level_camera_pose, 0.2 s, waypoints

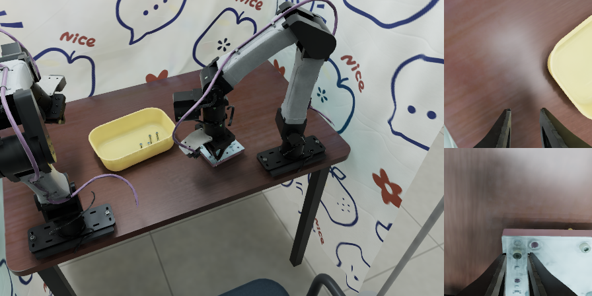R -17 772 742, 1 100 0, -58 1 81, 18. L -436 665 763, 3 91 42, 100 0 -7, 24. Camera 828, 0 71 70, 100 0 0
R496693436501600500442501581018 L391666441503591542600500493024

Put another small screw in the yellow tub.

R496695436501600500443501582016
